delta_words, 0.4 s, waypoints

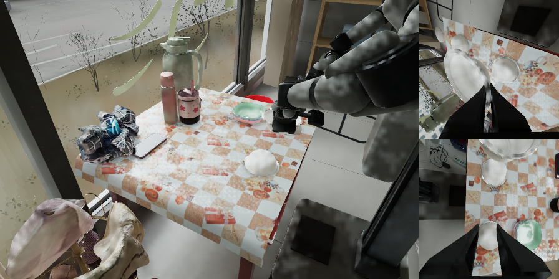R 358 494 936, -39 86 -33, -86 -21 46, 33. L 236 482 731, 14 85 51, -17 52 -83, 7. Camera 673, 0 58 81, 100 0 0

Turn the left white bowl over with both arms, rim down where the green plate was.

R left 9 up 15 near 25 tipaway 12 ccw 11 tipleft 8 open 1 L right 1 up 1 away 1 tipaway 0 close 1
